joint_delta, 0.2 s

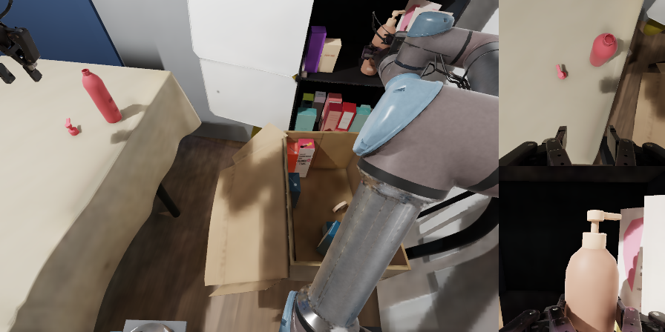R joints 65 -52 62 1 74 -2, 885 -439 114, 97 -15 -18, -16 -99 0, 56. L joints 102 -79 60 -70 -89 186, 510 498 262, -3 2 -100, 11 -99 -2, 53. Camera 72 -12 559, 57 3 -82, 2 -100 -2

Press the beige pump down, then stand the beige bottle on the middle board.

R501506494501502501460 L500500500500500500499
